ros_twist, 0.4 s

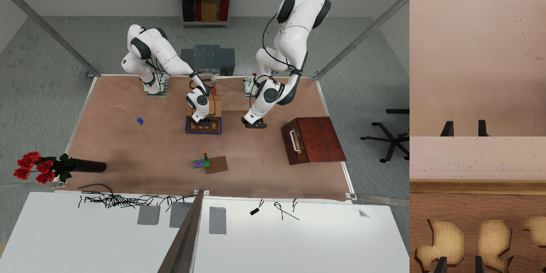R 403 8 75, -1 1 -100, -3 -100 -1, 29. L 483 335 240, 0 0 -100, 0 -100 0, 26. Camera 854 35 1063, -31 -2 -95, -2 100 -1

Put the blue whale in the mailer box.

right_twist: {linear: {x: -0.051, y: 0.003, z: 0.085}, angular: {x: 0.00, y: 0.00, z: -0.01}}
right_gripper: {position: 0.028}
left_twist: {linear: {x: 0.000, y: 0.000, z: 0.000}, angular: {x: 0.00, y: 0.00, z: 0.00}}
left_gripper: {position: 0.026}
